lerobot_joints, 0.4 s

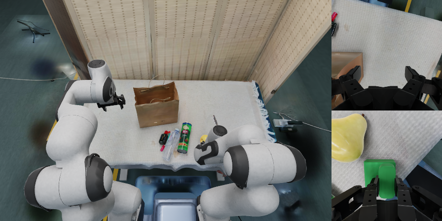R joints 10 -6 -8 -173 -4 167 12, 300 -231 57, 0 0 -100, -77 -63 0, 24. L joints -10 -19 18 -133 7 114 127, 443 326 330, -1 0 -100, -22 98 1, 79. Camera -131 27 1205, 55 1 -84, 4 -100 1
{"right_j1.pos": 9.8, "right_j2.pos": -6.1, "right_j3.pos": -7.5, "right_j4.pos": -173.5, "right_j5.pos": -3.7, "right_j6.pos": 167.5, "right_j7.pos": 11.7, "right_grip.pos": 29, "left_j1.pos": -9.6, "left_j2.pos": -19.2, "left_j3.pos": 17.8, "left_j4.pos": -132.9, "left_j5.pos": 6.5, "left_j6.pos": 114.0, "left_j7.pos": 126.8, "left_grip.pos": 93}

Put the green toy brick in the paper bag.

{"right_j1.pos": 9.4, "right_j2.pos": -10.8, "right_j3.pos": -7.5, "right_j4.pos": -173.8, "right_j5.pos": -4.3, "right_j6.pos": 162.9, "right_j7.pos": 11.8, "right_grip.pos": 0, "left_j1.pos": -9.6, "left_j2.pos": -19.2, "left_j3.pos": 17.8, "left_j4.pos": -132.9, "left_j5.pos": 6.5, "left_j6.pos": 114.0, "left_j7.pos": 126.8, "left_grip.pos": 93}
